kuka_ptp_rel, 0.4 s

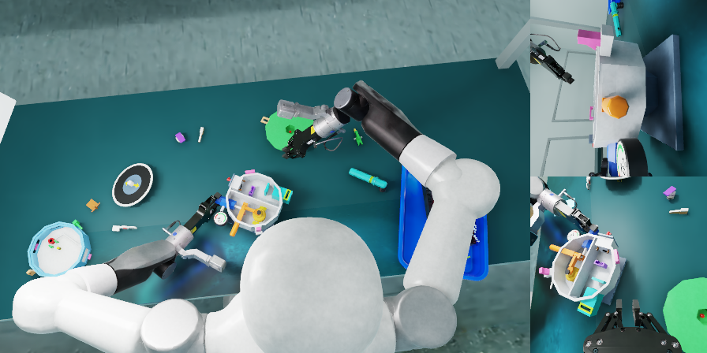R joints 93 30 -108 -63 64 23 61, 494 -44 182, -10 65 -75, 97 -9 -22, 16. L joints -59 66 122 -97 21 5 43, 399 183 72, 72 -66 -21, -20 10 -98, 36. Camera 8 51 1260, 36 -2 -93, -9 -100 -1

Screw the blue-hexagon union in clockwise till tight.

R: GRIP(15.5)
L: PTP_REL {A1 -6.66, A2 6.55, A3 -4.71, A4 -9.46, A5 -3.68, A6 -2.64, A7 -26.64}
L: GRIP(36.9)
